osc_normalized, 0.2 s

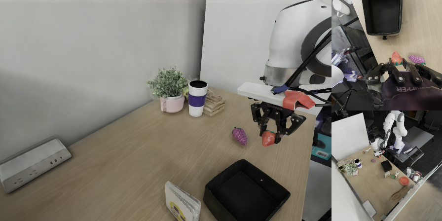R 495 9 117, -13 7 -99, 93 -34 -15, 42. Camera 499 498 458, 55 -64 -54, -77 -63 -3

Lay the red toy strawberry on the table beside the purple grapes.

[0.008, -0.193, -0.174, 0.000, 0.003, -0.007, 0.96]
